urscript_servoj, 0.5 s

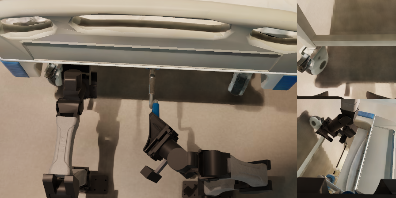R joints 91 68 110 -62 41 -89, 142 -25 508, 65 72 -25, 1 33 94, 23. L joints 0 71 71 -42 -1 1, 333 252 227, 74 2 -67, 0 -100 -2, 74. Camera -201 -25 1618, 34 2 -94, 5 -100 0
servoj([1.5868, 1.1802, 1.9133, -1.0800, 0.7203, -1.5548]) # right
rq_move(175) # right
servoj([-0.0030, 1.2471, 1.2388, -0.7274, -0.0164, 0.0097]) # left
rq_move(1) # left

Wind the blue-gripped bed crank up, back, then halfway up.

servoj([1.5882, 1.4079, 1.7925, -0.8676, 0.7310, -1.5662]) # right
rq_move(255) # right
